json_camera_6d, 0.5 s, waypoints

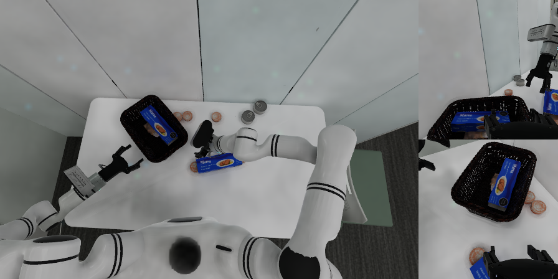R -35 29 862, -43 6 90, 44 -86 27, 61. L -291 58 788, 68 -58 44, 68 73 -9, 62. Camera 958, -1 -28 -96
{"right": {"position": [-0.035, 0.029, 0.862], "rotation": [-0.790, -0.510, -0.340, 0.438, -0.858, 0.270], "gripper": 0.061}, "left": {"position": [-0.291, 0.058, 0.788], "rotation": [0.271, -0.364, -0.891, 0.679, 0.728, -0.091], "gripper": 0.062}}

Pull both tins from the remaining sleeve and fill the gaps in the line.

{"right": {"position": [0.032, 0.043, 0.874], "rotation": [-0.834, -0.396, -0.384, 0.300, -0.910, 0.287], "gripper": 0.062}, "left": {"position": [-0.230, 0.092, 0.807], "rotation": [0.439, -0.394, -0.808, 0.531, 0.839, -0.121], "gripper": 0.062}}
